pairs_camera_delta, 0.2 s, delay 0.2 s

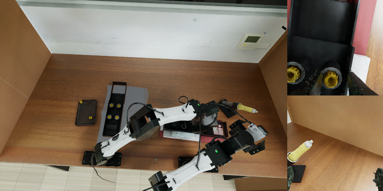R 484 161 707, 87 -26 42, 46 76 -47, 93. L 303 179 888, 33 51 79, 3 83 -55, 32. Camera 925, 2 -52 -85

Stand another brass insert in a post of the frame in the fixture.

R: position x=+0 y=+0 z=+0 rotation rx=+0.0 ry=+0.1 rz=-0.1 grip=+1 | L: position x=+1 y=-19 z=-25 rotation rx=+1.0 ry=+0.1 rz=-0.6 grip=+1
